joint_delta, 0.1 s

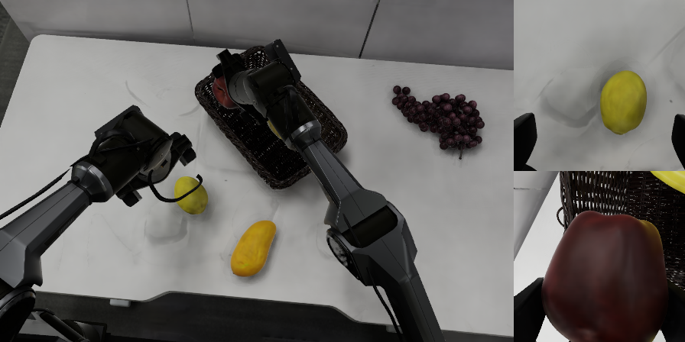R joints 41 146 -145 -1 60 87, 486 94 153, 44 36 -82, -57 -60 -57, 73. L joints -28 92 -67 8 64 -73, 292 199 152, 13 7 -99, 73 -68 5, 91. Camera 13 -12 937, 37 5 -93, 13 -99 0

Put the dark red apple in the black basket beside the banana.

R495512524514501478460 L500500500500500500501
